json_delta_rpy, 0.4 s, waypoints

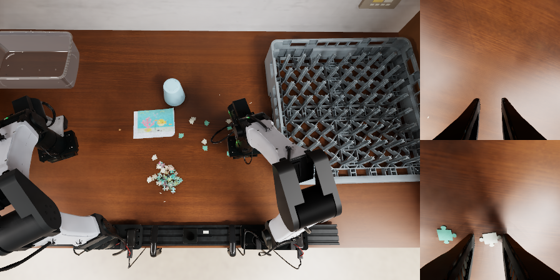R 267 -161 13, 0 -1 -100, 11 -99 1, 30. L 245 378 71, 0 1 -100, 35 -94 -1, 23. Camera 32 -45 885, 30 -1 -95, 0 -100 1

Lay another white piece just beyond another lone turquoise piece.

{"right": {"grip": 0.18}, "left": {"position": {"x": -0.1, "y": -0.2, "z": -0.2}}}
